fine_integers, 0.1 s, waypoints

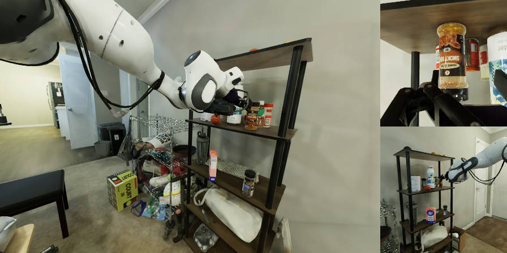R 876 -104 96, 88 -11 -47, 12 99 0, 72. Camera 289 -379 124, 67 71 -20, 73 -68 5
87599,-10395,9588,1209,20565,-762,7204

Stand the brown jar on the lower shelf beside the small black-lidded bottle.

88541,-11283,9477,1192,20795,-733,7251
